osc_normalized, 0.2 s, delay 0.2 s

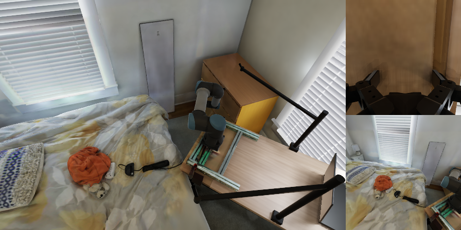R 184 -741 -36, -59 -78 -19, -14 -14 98, 85. Camera -177 872 1393, 34 -56 -76, -85 -53 0

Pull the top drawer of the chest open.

[0.049, 0.057, 0.010, 0.030, -0.030, -0.002, -1.00]
